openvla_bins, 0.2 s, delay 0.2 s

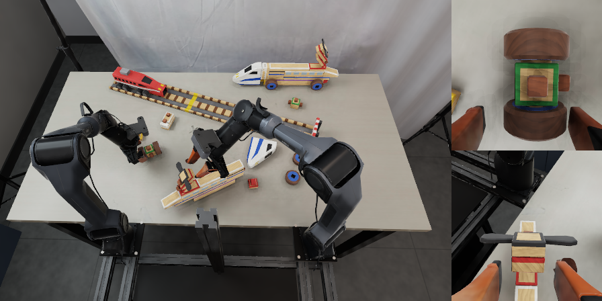R -85 49 788, -65 64 42, -46 -77 45, 46. L -312 2 1005, 26 39 88, 41 78 -47, 70. Camera 903, -2 -50 -86

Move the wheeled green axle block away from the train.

128 128 128 128 128 128 115 128 128 128 129 128 129 169
